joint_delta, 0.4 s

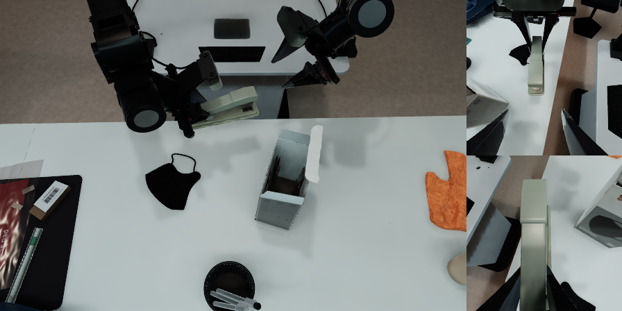R joints 21 113 100 -72 -41 -83, 330 -54 158, -20 65 -74, 96 27 -2, 25. L joints -18 78 72 -51 38 46, 284 99 221, 19 -72 -67, -96 -27 2, 65. Camera 729 -4 707, -47 0 -88, 1 100 0

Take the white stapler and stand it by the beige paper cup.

R520492498514485529475 L482508504518494477499
